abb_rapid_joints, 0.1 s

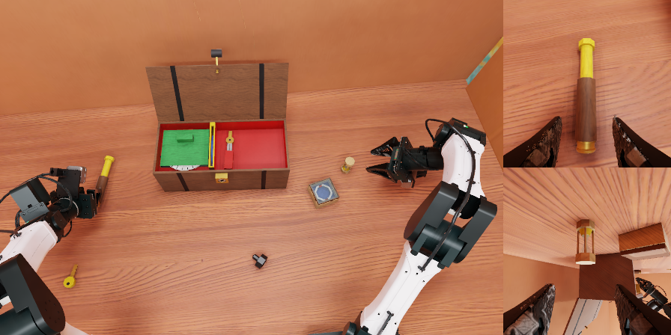R joints -34 139 118 -78 -50 78, 438 -391 98, 35 69 -64, -89 45 0, 50. L joints 25 108 59 -3 24 28, 433 382 65, 69 -13 -72, -18 -98 0, 50. Camera 62 -36 909, 43 -3 -90, -9 -100 -1
T_ROB_R: MoveAbsJ [-33.6,139.4,118.0,-78.1,-49.6,78.4], vmax, fine, tool0;
T_ROB_R: g_MoveTo 50.2;
T_ROB_L: MoveAbsJ [25.4,107.7,59.1,-3.2,24.2,27.7], vmax, fine, tool0;
T_ROB_L: g_MoveTo 49.5;

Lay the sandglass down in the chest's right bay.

T_ROB_R: MoveAbsJ [-33.3,139.4,117.9,-78.0,-49.6,78.5], vmax, fine, tool0;
T_ROB_R: g_MoveTo 50.5;
T_ROB_L: g_MoveTo 50.1;
